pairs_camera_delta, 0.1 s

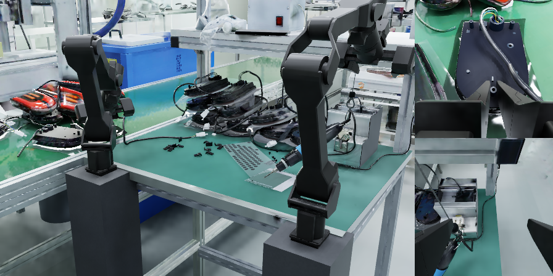R 414 -162 1090, 46 38 80, 81 19 -56, 85. L -359 -59 1505, -37 44 82, 86 -17 48, 5. Camera 489, 0 -95 -32

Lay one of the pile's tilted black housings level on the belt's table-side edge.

R: position x=+0 y=+0 z=+0 | L: position x=+0 y=+4 z=+2 rotation rx=-0.2 ry=+0.2 rz=+0.0 grip=-5
